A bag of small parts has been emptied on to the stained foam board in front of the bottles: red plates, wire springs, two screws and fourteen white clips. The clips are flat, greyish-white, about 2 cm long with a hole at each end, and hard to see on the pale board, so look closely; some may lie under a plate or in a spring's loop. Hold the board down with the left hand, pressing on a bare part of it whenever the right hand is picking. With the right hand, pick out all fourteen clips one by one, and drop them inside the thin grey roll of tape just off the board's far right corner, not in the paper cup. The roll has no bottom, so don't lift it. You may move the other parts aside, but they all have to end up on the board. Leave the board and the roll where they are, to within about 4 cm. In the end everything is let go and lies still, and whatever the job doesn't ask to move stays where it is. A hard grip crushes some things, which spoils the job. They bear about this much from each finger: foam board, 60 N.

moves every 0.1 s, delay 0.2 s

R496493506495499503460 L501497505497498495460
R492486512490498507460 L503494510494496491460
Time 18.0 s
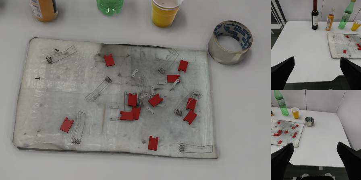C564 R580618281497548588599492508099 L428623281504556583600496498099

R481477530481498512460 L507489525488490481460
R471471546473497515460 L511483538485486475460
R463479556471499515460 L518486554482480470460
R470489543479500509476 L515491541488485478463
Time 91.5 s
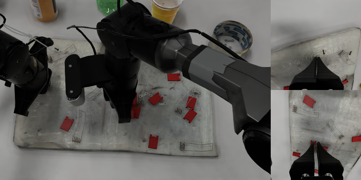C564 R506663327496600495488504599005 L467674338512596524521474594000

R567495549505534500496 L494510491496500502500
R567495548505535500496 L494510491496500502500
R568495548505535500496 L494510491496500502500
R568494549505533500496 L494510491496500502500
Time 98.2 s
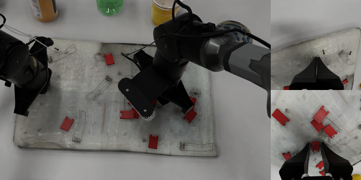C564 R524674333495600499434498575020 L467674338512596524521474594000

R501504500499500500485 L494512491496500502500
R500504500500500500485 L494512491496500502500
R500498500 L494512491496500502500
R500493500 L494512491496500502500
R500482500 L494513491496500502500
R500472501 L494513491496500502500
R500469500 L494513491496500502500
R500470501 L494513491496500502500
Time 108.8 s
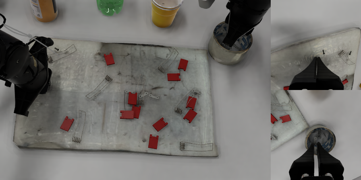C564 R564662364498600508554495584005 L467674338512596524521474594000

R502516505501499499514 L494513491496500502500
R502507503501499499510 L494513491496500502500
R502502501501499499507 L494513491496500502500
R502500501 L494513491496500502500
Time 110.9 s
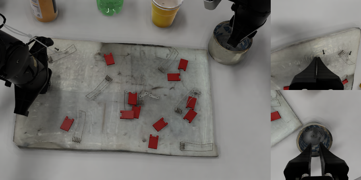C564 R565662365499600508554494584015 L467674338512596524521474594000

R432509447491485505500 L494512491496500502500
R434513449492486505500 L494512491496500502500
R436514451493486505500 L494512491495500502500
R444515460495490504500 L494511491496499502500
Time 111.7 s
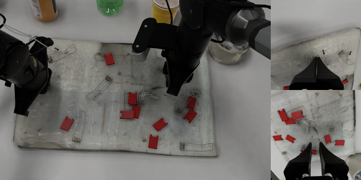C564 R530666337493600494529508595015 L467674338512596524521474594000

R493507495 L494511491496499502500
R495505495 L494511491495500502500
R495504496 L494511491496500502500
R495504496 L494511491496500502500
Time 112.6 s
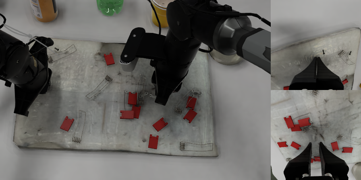C564 R526668335492599493529509595015 L467674338512596524521474594000

L493511491496500502500
L494512491495499502500
R495505499 L494512491495499502500
R490509498501499500500 L494512491496499502500
R491512498 L494512491496500502500
R494513499 L494512491495500502500
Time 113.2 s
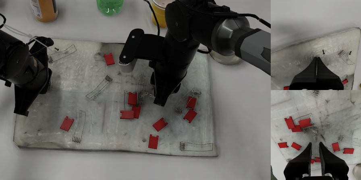C564 R525669334492599493529509595015 L467674338512596524521474594000

R499512500 L494512491495500502500
R501512500 L494512491496499502500
R501513500 L493512491496500502500
R501515500 L494512491496500502500
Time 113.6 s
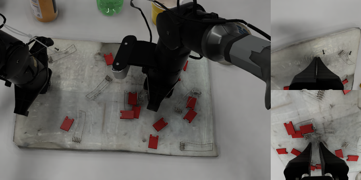C564 R523673334491599493528509596015 L467674338512596524521474594000

R501511500 L494512491496500502500
R501509500 L494513491495499502500
R501509500500500500484 L494513491495499502500
R501508500500500500484 L494513491496499502500
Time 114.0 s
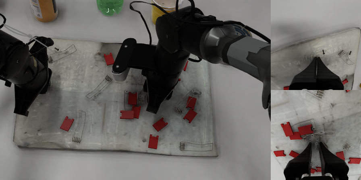C564 R523675334491599494528509596015 L467674338512596524521474594000

R502509500500500500495 L494513491496500502500
R502509500500500500495 L494513491495500502500
R502509500500500500495 L494514491495500502500
R502509500 L494514491496500502500
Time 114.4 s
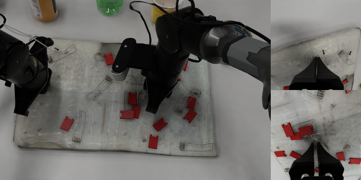C564 R523675334491599494528509596005 L467674338512596524521474594000

R502509500 L494514491496500502500
R502509500 L493514491496500502500
R502509500 L494514491496499502500
R502509500 L494514491496499502500
R502509500 L494514491495500502500
R502509500 L494514491495500502500
R502509500 L494514491496500502500
R502502500 L493514491496500502500
R502495500 L494514491496500502500
R504478502501501500495 L494514491496500502500
R506461504 L494514491495499501500
R525457520503507499495 L494514491495499501500
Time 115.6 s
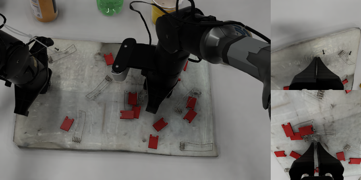C564 R523674334491599494528509596005 L467674338512596524521474594000

R545461535504513497495 L494514491496500502500
R562473546505519496495 L494514490496500502500
R568481549506522495495 L494514491496500502500
R569486549506523495495 L494514491496500502500
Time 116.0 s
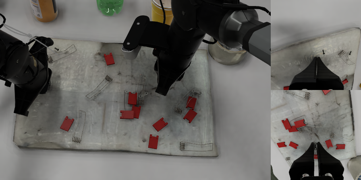C564 R529664340490599497536506593005 L467674338512596524521474594000

R568490548506523495495 L494514491496500502500
R567497547505520496495 L494514491496499502500
R567501546504517496495 L494514490496499502500
R551517533502511497495 L494513490496500502500
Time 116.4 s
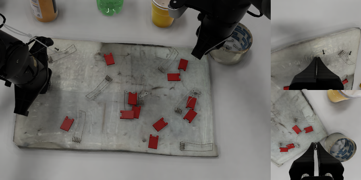C564 R550659357494600506558498581005 L467674338512596524521474594000

R534530520501505497495 L494513491496500502500
R517532509 L494513491496500502500
R509526505 L494513491496500502500
R506514503501500499514 L494513491496500502500
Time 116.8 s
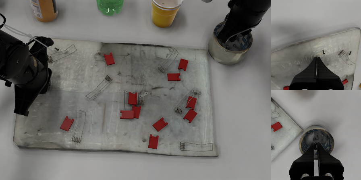C564 R564666367498600508568496573005 L467674338512596524521474594000

R506505502501500499511 L494513490495500502500
R506500502501500499507 L494513491496500502500
R506499501 L494513491496500502500
R506499501 L494513491496500502500
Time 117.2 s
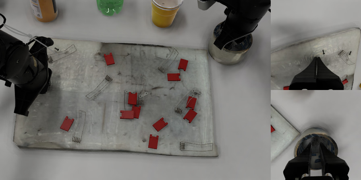C564 R564671367498600508568496573016 L467674338512596524521474594000

R506500501 L494513491496500502500
R505499501 L494513491496500502500
R504499501 L494513491496500502500
R502499501 L494513491496500502500
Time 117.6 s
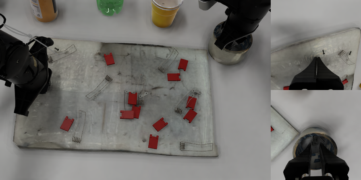C564 R565671367498600508569495573016 L467674338512596524521474594000

L494513491496500502500
L494513490495500502500
L494513490495500502500
L494513491496500502500
L494512491496500502500
R500489500 L494512491496500502500
R500479500 L494512491496500502500
R484467492499496501500 L494512491496500502500
R469459483498492501500 L494512490495500502500
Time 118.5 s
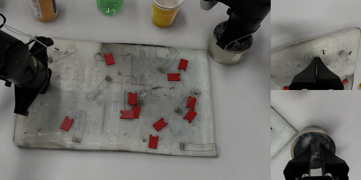C564 R566670368499600509568494573016 L467674338512596524521474594000

R446471471496485502500 L494512490495500502500
R427486463495479503500 L494512491496500502500
R419500457493475503500 L494512491496500502500
R417507454491473503500 L494512491496500502500
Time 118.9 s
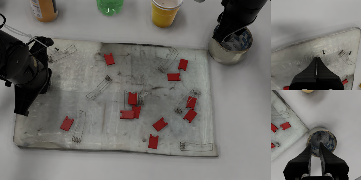C564 R557660363498600508561495579016 L467674338512596524521474594000

R419509454492474503500 L494512490495500502500
R420511454492476503500 L494512490495500502500
R429515458493482503500 L494512491496500502500
R437516462494487502500 L494512491496500502500
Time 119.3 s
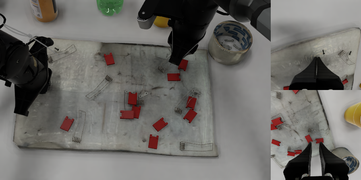C564 R531660351493600501535501594016 L467674338512596524521474594000

R455516472496493501500 L494512491496500502500
R470515482497498501500 L494512490495500502500
R484511490 L494512491495500502500
R491507495 L494512491496500502500
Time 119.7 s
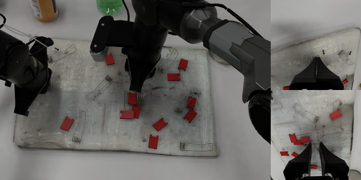C564 R513665339493600495519507598016 L467674338512596524521474594000

R494503497 L493512491496500502500
R494503496 L493512491496500502500
R495503496 L494512490495499502500
R495503496 L494512490495499502500
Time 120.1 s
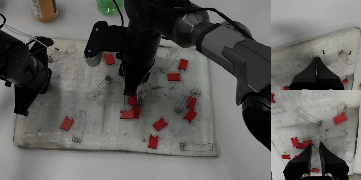C564 R511667338493600494519507598016 L467674338512596524521474594000

R496502497 L494512490496500502500
R497501498 L494512491496500502500
R498500499 L494512491495500502500
L494512490495500502500
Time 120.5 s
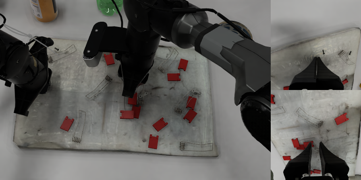C564 R511667338492599493521508597016 L467674338512596524521474594000

L494512490496500502500
L494512491496500502500
R495504499500503500500 L494512491496500502500
R490509497500507499500 L494512490495499502500
R491512497500506499500 L494512490495499502500
R495513499500503500500 L494512491496500502500
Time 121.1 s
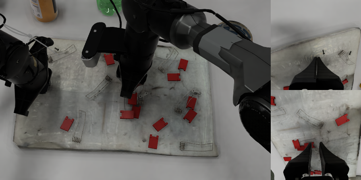C564 R510668337492599493523509597016 L467674338512596524521474594000

R499512501 L494512490496500502500
R502512501 L494512490495500502500
R503515500 L494512490495499502500
R503517499 L494512491496499502500
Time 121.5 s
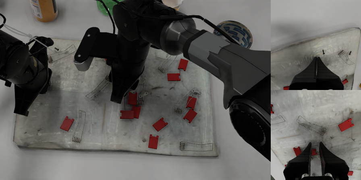C564 R507671337492599494526508596016 L467674338512596524521474594000

R503513499 L494512491496500502500
R503509499 L494512490495500502500
R503509499500500499484 L494512490495500502500
R503509499500500499484 L494512491496500502500
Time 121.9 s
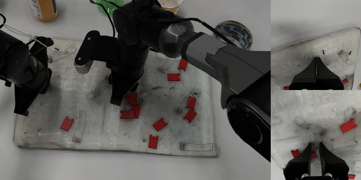C564 R507674337492599494527508596016 L467674338512596524521474594000

R504509499 L494512491496500502500
R505509499 L494513491496500502500
R505509499 L494513491495499502500
R505509499 L494513491495499502500
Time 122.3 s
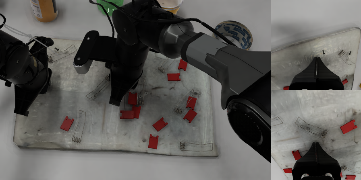C564 R506674337491599494527508596000 L467674338512596524521474594000

R504503500 L494513490496500502500
R503497500 L494513490496500502500
R499487501 L494514491495500502500
R495478502 L494514490495500502500
R496473502 L494513491496500502500
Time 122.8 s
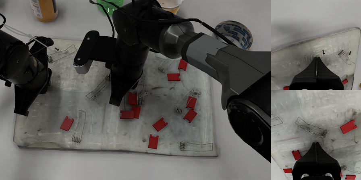C564 R506673337491599495527508596000 L467674338512596524521474594000

R500473500 L494513491496500502500
R502482499 L493513491496500502500
R502487499 L494513490495499502500
R502490500 L494514490495499502500
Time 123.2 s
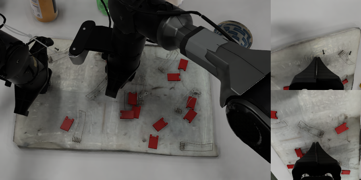C564 R504668338491599494527509596000 L467674338512596524521474594000

R502491500 L494514491496500502500
R502491500 L494513491496500502500
R502491500 L494513490495500502500
R501492500 L494513490495499502500
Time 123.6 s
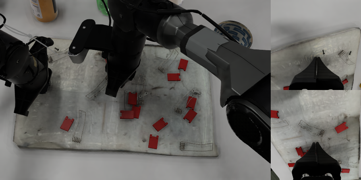C564 R505667338491599493527509596000 L467674338512596524521474594000

R500495500 L494513491496499502500
R500498500 L493513491496500502500
L494513490495500502500
L494513490495500502500
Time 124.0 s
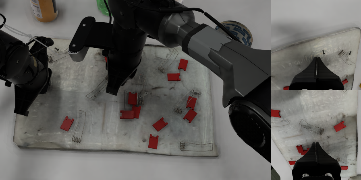C564 R505665338492599494527508596000 L467674338512596524521474594000

L494513491496500502500
R502504499500498500516 L494513491496500502500
R504508499500496500516 L494513490496500502500
R506513498500496500511 L494513490495499502500
R507516497500497500500 L494513491495499502500
R505517499 L494513491496500502500
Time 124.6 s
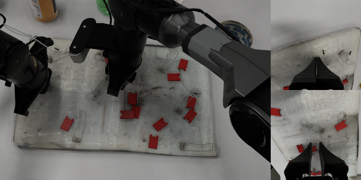C564 R506666337493599493526508596015 L467674338512596524521474594000

R503516501 L494513490496500502500
R502515502 L494513490495500502500
R502515502 L494513491495500502500
R502516501 L494513490496500502500
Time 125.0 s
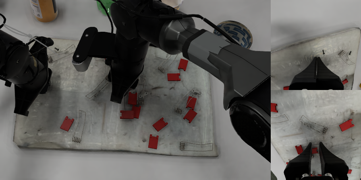C564 R506670336493600493524508597015 L467674338512596524521474594000

R503516501 L493513491496500502500
R503513501 L494513491496500502500
R503510501 L494513490495500502500
R503509500 L494513490495499502500
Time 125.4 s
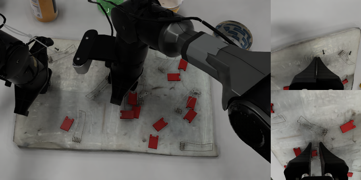C564 R506672336492600494524507597015 L467674338512596524521474594000

R503508501 L494513490495499502500
R503508501 L494513491496500502500
R503507501 L494513490496500502500
R502504501 L494513490495500502500
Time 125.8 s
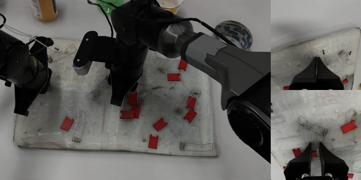C564 R506673336492600494523508597015 L467674338512596524521474594000

R501502500 L494513490495499502500
R501502500 L494513491496499502500
R501502500 L493513491496500502500
R501502500 L494513490495500502500
L494513490495500502500
R501502500 L494513491496500502500
L493514491496500502500
L493514490495500502500
L494514490495500502500
R502499499 L494514491496500502500
R503497499 L494514491496500502500
R504498499 L494514490495499502500
R505499499 L494514490495499502500
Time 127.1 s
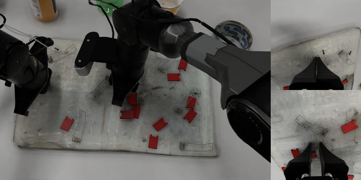C564 R507674337492600494523508597015 L467674338512596524521474594000

R505503499 L494515490495499502500
R504508498 L494515491496500502500
R504508498 L494514491496500502500
R504507498 L494514490496500502500
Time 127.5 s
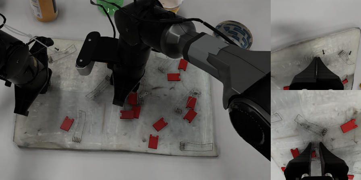C564 R507674337491599494523508597015 L467674338512596524521474594000

R504507498499500498485 L494515490495500502500
R504507498499500498485 L494515491495500502500
R504507498 L494515490496499502500
R503507499 L494514491496500502500
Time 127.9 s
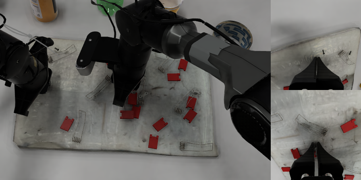C564 R507674337491599495524508597002 L467674338512596524521474594000

R504507499 L494514490495499502500
R504507499 L494514490495500502500
R503502499 L494514491496500502500
R501496500 L494514490496500502500
R498487501 L494514490495499502500
R494477502 L494514491495499502500
R494472502 L494514490496500502500
R495469500 L494513490496500502500
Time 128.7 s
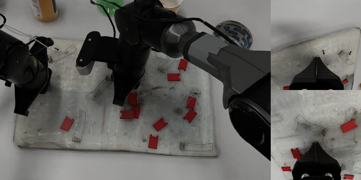C564 R507673337492599494523508597000 L467674338512596524521474594000

R496476499 L494513491495500502500
R496481499 L494513490495500502500
R495484499 L494513490496499502500
R495485499 L493512491496500502500
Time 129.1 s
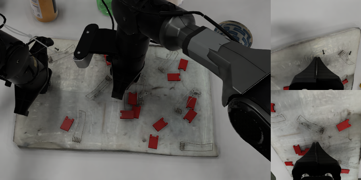C564 R507669338493599493524509597000 L467674338512596524521473594000

R495485499 L494512490495499502500
R495485499 L494512490495500502500
R495487499 L494512490495499502500
R497492499 L494511490495500502500
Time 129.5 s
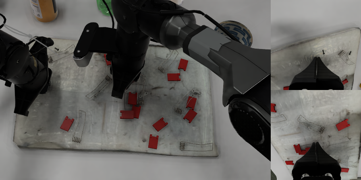C564 R507668338493600493524509597000 L467674338512596525521473594000

R498497499 L493511490496500502500
L494511491496500502500
L494511491495500502500
L494511490495499502500
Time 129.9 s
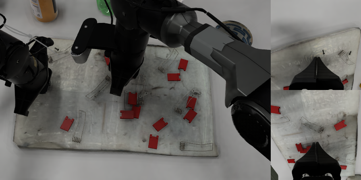C564 R506665338492600494524508597000 L467674338512596525521473594000

R507503499500497500519 L494510490496500502500
R515504498500495499519 L493510490496500502500
R528507496499489498513 L494510490495499502500
R538509497500485498500 L494511490495499502500
R538513499500485498500 L494510490495499502500
R533516500501488499500 L494510491496500502500
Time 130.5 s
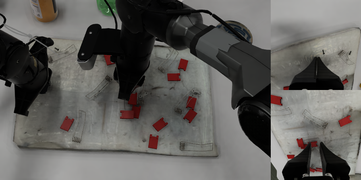C564 R511666335495600492517509598018 L467674338512596524521473594000

R520517501501492500500 L494510491496500502500
R511515502501496500500 L494510491496500502500
R505513503 L494510490495499502500
R503514503 L494510490495499502500
